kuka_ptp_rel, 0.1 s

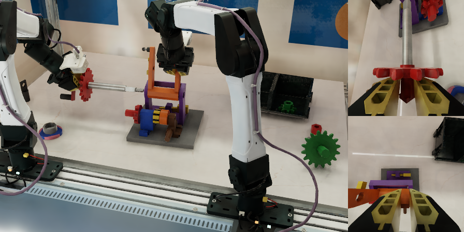R joints 47 103 94 -58 21 40, 325 -37 185, 51 2 -86, 5 -100 0, 12. L joints 13 81 52 -44 39 101, 294 265 121, 36 -56 -75, -92 -7 -39, 22. Camera -816 -344 756, 82 23 -52, 27 -96 0

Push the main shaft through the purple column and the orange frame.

R: PTP_REL {A1 -0.03, A2 0.04, A3 -0.19, A4 0.23, A5 -0.02, A6 -0.05}
R: GRIP(0.0)
L: GRIP(0.0)
